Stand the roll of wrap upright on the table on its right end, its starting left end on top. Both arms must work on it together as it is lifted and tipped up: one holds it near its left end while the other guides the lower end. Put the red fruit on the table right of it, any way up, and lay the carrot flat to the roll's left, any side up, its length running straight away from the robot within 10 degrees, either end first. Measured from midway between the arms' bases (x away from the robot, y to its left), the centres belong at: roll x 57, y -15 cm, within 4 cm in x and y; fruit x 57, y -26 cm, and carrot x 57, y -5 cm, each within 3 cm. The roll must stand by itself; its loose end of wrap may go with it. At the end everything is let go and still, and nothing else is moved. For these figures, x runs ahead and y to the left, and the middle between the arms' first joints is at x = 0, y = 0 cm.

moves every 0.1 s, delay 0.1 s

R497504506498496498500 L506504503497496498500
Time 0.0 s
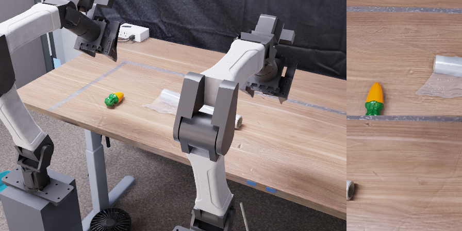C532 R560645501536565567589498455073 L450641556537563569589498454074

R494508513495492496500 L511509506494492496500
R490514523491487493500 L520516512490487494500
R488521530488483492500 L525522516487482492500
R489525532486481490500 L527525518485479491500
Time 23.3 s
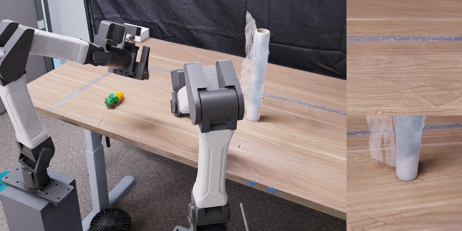C532 R530677524558541570578496438074 L471661567545545577587498451075

R485508481493495507500 L474521508498500501500
R485508482493495507500 L475522507498500501500
R485509481493495507500 L475523508498500501500
R485510481493495507500 L475523509498500501500
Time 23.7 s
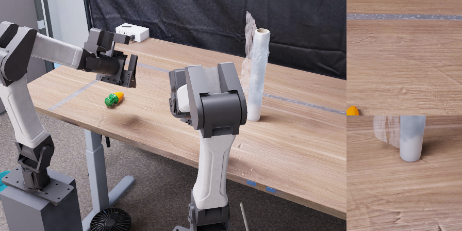C532 R527679519553549569580497441074 L460670569540550576589499454075

R485509481493495507500 L474525510497500502500
R486509482494495506500 L476526509497500502500
R487508484494496506500 L480527507496501502500
R488508486495496505500 L484524505497501502500
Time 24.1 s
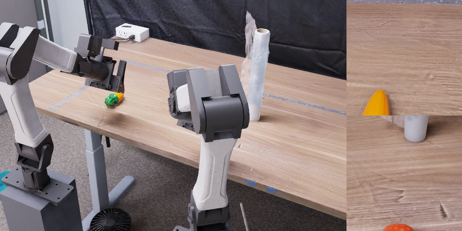C532 R524681515548556568582497443074 L451677572537553576590499457075

R491506490497497504500 L492516504
R492503491498497504500 L494512504
R493502492498497504500 L495511504499502500500
R492502493498497504500 L493513504
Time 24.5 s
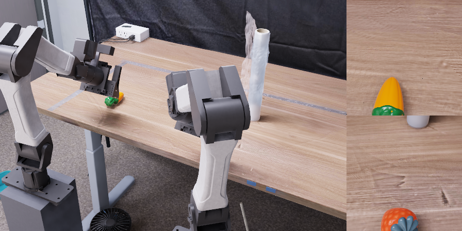C532 R522682512546560566583497445074 L447681572536555575590500457075

R493502493499498503500 L493514503498501501500
R493502494499498503500 L494513502498501501500
R493501494499498503500 L495512502
R494501494499498503500 L494512503498500500500
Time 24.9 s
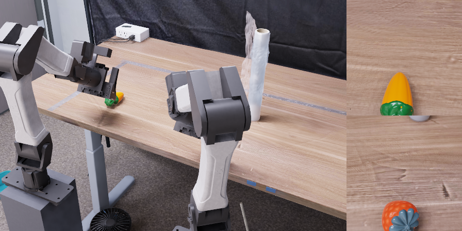C532 R521683511544562565584497445074 L444683573535556575590501457075

R494501495499498503500 L494512502
R494500496500498502500 L496511502
R495500497501498502500 L499508501
R495499498 L501507501
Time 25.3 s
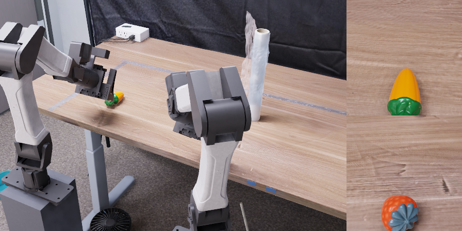C532 R521684510544563564584497446074 L442685574534557575591500458075

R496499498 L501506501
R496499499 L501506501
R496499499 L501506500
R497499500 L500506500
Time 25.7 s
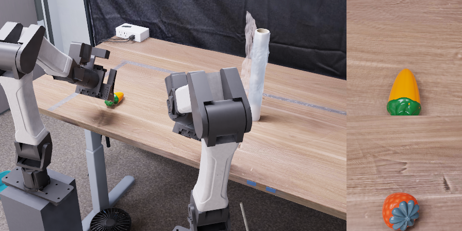C532 R520684509543563565584498446074 L442685574535557574591500458075

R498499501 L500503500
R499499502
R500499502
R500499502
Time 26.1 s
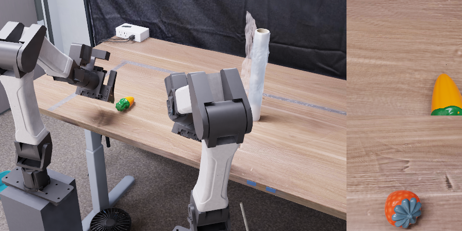C532 R519684509542563565585499447074 L442686574535558574590500457075

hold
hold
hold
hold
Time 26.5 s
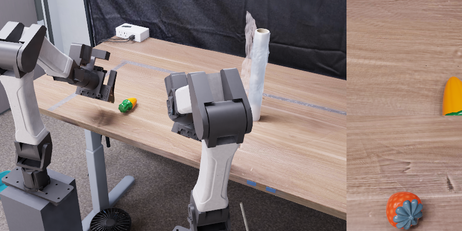C532 R519683509541563566585499447074 L442686574535558574590500457075

R504503504499497500500 L507500497499499500500
R508506509499495500500 L515500494499498500500
R513512517499491499500 L527499490499496500500
R519517523499488498500 L536499486499494500500
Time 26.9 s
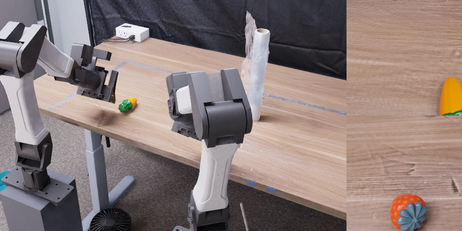C532 R520683511539563568586501449074 L445686573535558574590500457075

R519523526498487498500 L537503493499493500500
R515523527498486498500 L532507502500491499500
R510519526500489498500 L522510516500490499500
R507514523501491499500 L515505525503491498500
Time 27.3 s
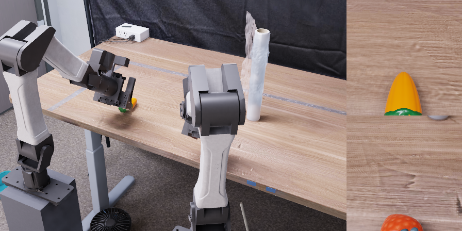C532 R526690517533564569590500457074 L458691568535561571590500456075

R505509519501494499500 L511497527505493497500
R505506516501496499500 L511494526506495497500
R506505514 L510493523505496497500
R506503514 L509494521504497497500
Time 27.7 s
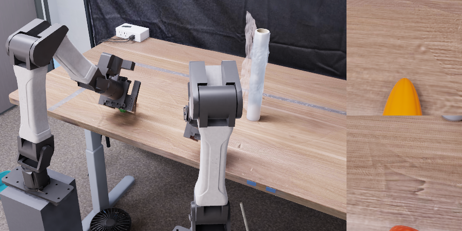C532 R527694521529564571593500462074 L460695573531562573592500461075

R507502513 L508494518504497497500
R507501513 L507494517504498498500
R506500513 L506493515503498498500
R506500512 L505492514503498498500
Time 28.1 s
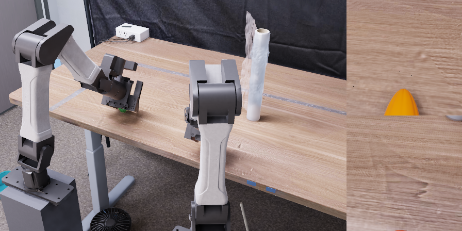C532 R527695522528564572593500463074 L462697576531561573592500461075

R506501512 L505492514503498498500
R507501511 L505492513503498498500
R507501510 L505493512503498498500
R507500510 L504493511503498498500
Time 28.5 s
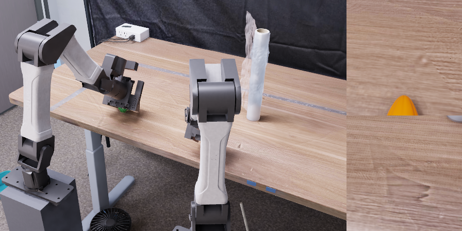C532 R527696523528564572593500463074 L462697577531560573592500461075

R506500510 L504494511503498498500
R506500509500500498495 L503494510502498499495
R506500508500500498495 L503493510502498499495
R506500508500500499489 L502494509502498499489
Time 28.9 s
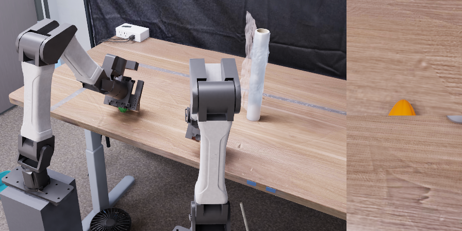C532 R527696524528563572593500463068 L463697578531560574592500461069

R506500508500500499489 L502494508502498499489
R506500507500500499489 L501493507502498499489
R505499506500500499489 L501493507502498499489
R502499503500500499489 L501495505501498499489
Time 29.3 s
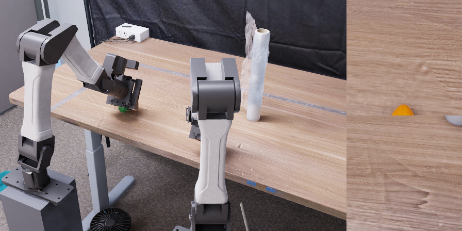C532 R528696525529563572593500463049 L463697579531559575592500462049

R501500502500500499489 L500497502500499499489
R500500500500500500495 L500500500500499500489
R500500499500500500495 L500501499499500500489
R500500500500501500489 L500502498499500500489
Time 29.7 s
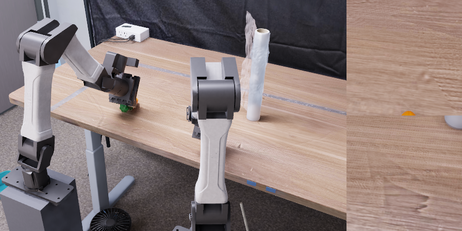C532 R529696526529563572593499463041 L463696581530558576593500463036

R500500500500501500495 L500501498499500500495
R500500500500501500495 L500501498499500500489
R500500500500500500489 L500501498499501501495
R500500500500500500495 L500502498499501501495
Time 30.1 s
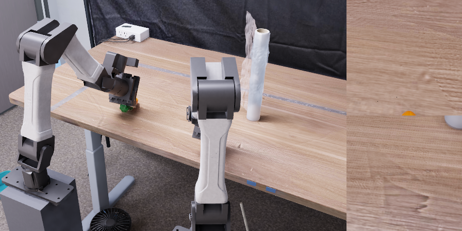C532 R529696526529563572593499463039 L463696581530558576593499463034

R500500500500500500495 L500501499500501501495
R500500499500501500495 L500501499500501501505
R500500500500500500505
hold
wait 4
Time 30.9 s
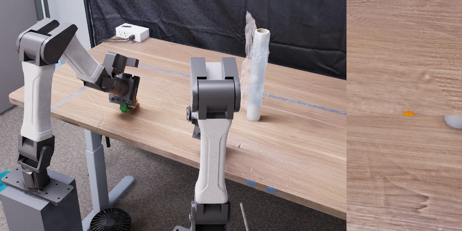C532 R529696526529563572593499463039 L463696581530558576593500463035

hold
R502494500 L502494499
R504488500 L504486499
R509477501 L511475498
R514468500499499500500 L516464498
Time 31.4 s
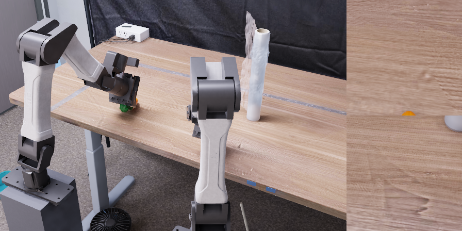C532 R529695527529563572593499463039 L463695580530559575593500463035

R521465500500497500500 L528459498502501498500
R525467500500496500500 L534460499502500497500
R529480499498495500500 L537473497502500497500
R530491499497493500500 L537485495
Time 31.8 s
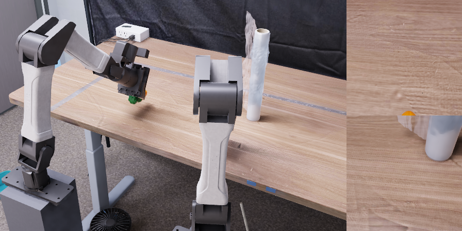C532 R538685529530561573592500462039 L473686580533558574591501459035

R531497500497492500500 L536496494
R531501501497492500500 L537503496498498500500
R530505503496491501500 L537504497498498500500
R528506504496491501500 L537501498
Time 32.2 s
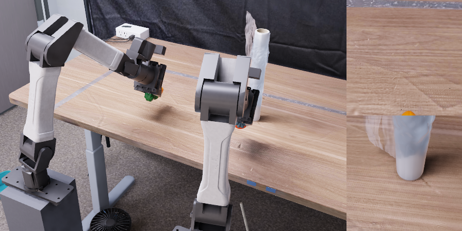C532 R551682531530560574593499463039 L487684578535558573590500456035

R528505505497491501500 L538499499500497499500
R528504505497491501500 L539498498500497498500
R528504506498491501500 L539499498500498498500
R529505506497491501500 L538500498
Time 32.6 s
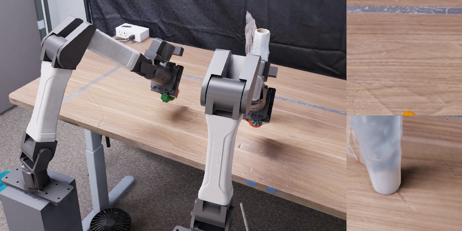C532 R563683533527561574594498467039 L500684577537558572589500455035

R528506507497491502500 L538501498500498499500
R527506509497492502500 L538501498
R525507512497492502500 L538501497500498499500
R523508514497492502500 L538501497499498499500
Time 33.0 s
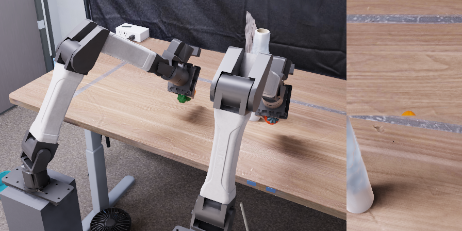C532 R575683537525561575596497471039 L514684576538558572588500453035

R520509518497493502500 L538501497499499500500
R519511519497493502500 L538502497
R516516519497494502500 L537505496
R513521516497495503500 L535508495499498500500
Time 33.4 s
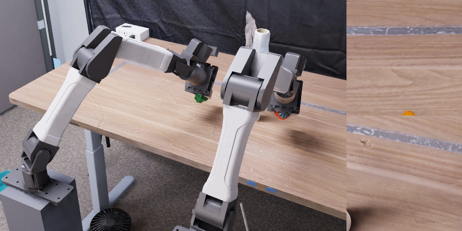C532 R584683545522561577597497475039 L528683575540557571587499451035

R506520508497496503500 L522509496
R502521502497497503500 L514515497
R500518500497497503500 L510518499
R500515502498497502500 L511517501500498500500
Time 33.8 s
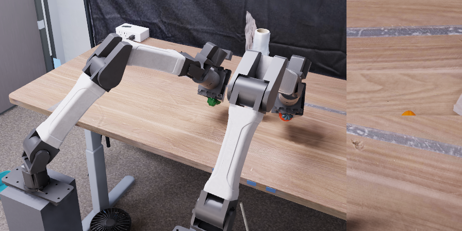C532 R587689549520562576597497477039 L537686573541558570587500450035

R501514502499498502500 L508517502
R500514500 L506514501
R500512500 L507509501
R501510501 L508506501501498497500
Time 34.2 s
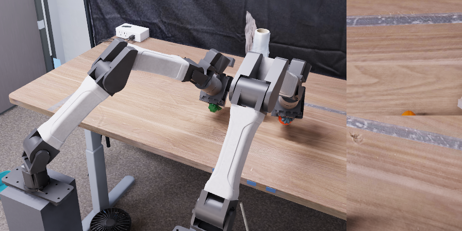C532 R587692550518563575598498478039 L538692573539560570587501451035

R501510501 L508504502501498496500
R501508501 L508502503502498496500
R500508500 L508501503502498496500
R500508500 L508501503502498495500
